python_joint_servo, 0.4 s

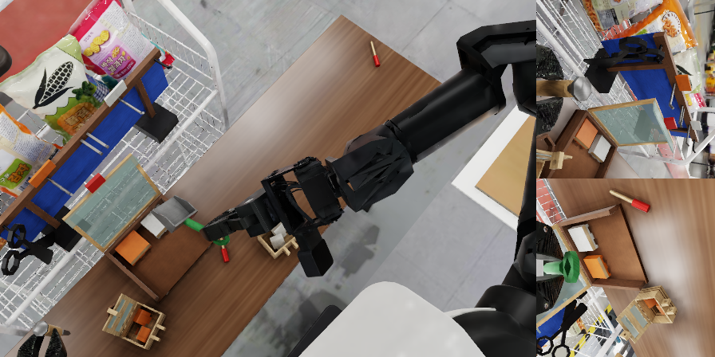R joints 107 -111 -81 -135 54 7 38, 413 -79 192, 53 49 -70, -4 83 55, 14. L joints -59 77 -94 -101 68 -11 -14, 502 234 161, 62 -65 -44, -73 -69 -1, 18. Camera 169 43 1054, 24 -29 -93, -76 -65 0
right.servo_j([1.859, -1.942, -1.408, -2.362, 0.947, 0.122, 0.657])
right.gripper.move(0.014)
left.servo_j([-1.032, 1.337, -1.646, -1.761, 1.183, -0.184, -0.241])
left.gripper.move(0.018)

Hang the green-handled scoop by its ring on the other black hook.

right.servo_j([1.970, -1.796, -1.480, -2.295, 0.481, 0.357, 0.291])
right.gripper.move(0.000)
left.gripper.move(0.000)
